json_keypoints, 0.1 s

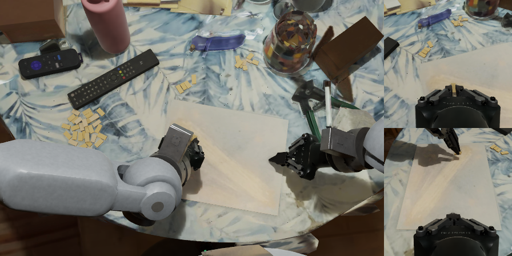R 280 -150 12, 16 55 -82, 96 -27 0, 0. L 344 15 30, 46 -29 -84, -55 -84 -1, 8. Camera 98 47 1018, 26 -3 -96, -12 -99 0
{"right": {"points": [260.4, -216.1, 110.6, 269.9, -147.0, 12.5, 289.1, -152.5, 12.5]}, "left": {"points": [289.3, 49.6, 130.3, 336.6, 2.7, 29.5, 352.2, 26.5, 29.7]}}

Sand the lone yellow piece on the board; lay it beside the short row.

{"right": {"points": [260.8, -217.0, 108.4, 270.5, -147.9, 10.2, 289.7, -153.5, 10.2]}, "left": {"points": [295.1, 46.9, 124.5, 349.0, 2.0, 26.6, 359.6, 19.0, 26.7]}}
